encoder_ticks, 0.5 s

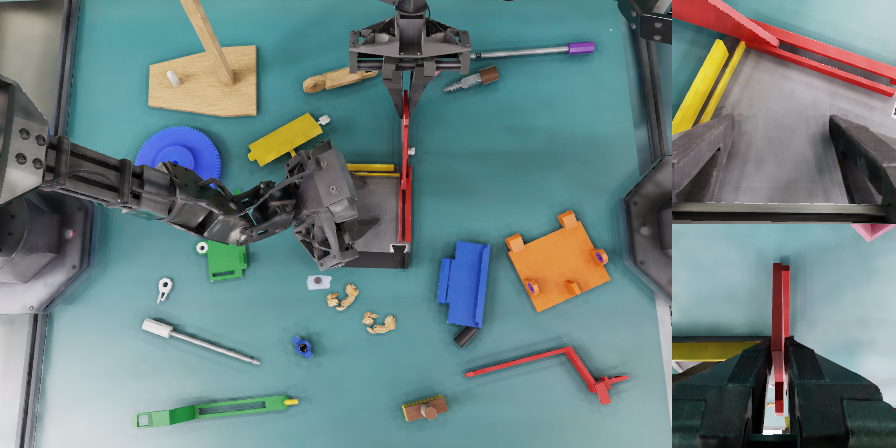R joints -35 37 -8 24 82 49, 177 -68 49, -50 1 -86, -3 -100 0, 5. L joints -1 26 38 -37 -27 23, 49 -12 18, 25 -74 -63, -95 -32 0, 51. Camera -156 -7 792, 22 4 -97, 0 -100 -5
1655,2471,1953,2318,2980,2605,5,2042,2338,2484,1630,1736,2312,51

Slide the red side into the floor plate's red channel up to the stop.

1686,2433,2015,2319,2931,2628,0,2040,2347,2486,1631,1745,2312,50
